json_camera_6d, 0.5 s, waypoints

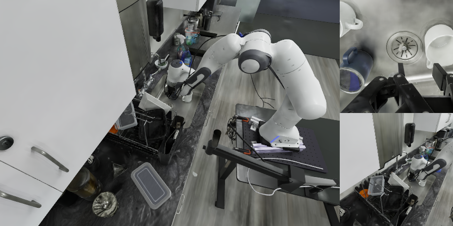R 8 -132 1242, -9 45 89, -61 68 -40, 45. Camera 1067, 0 -63 -77
{"arm": {"position": [0.008, -0.132, 1.242], "rotation": [0.786, 0.580, -0.214, -0.612, 0.680, -0.405], "gripper": 0.045}}

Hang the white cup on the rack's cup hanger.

{"arm": {"position": [-0.008, -0.078, 1.295], "rotation": [0.657, 0.689, -0.307, -0.741, 0.515, -0.432], "gripper": 0.041}}
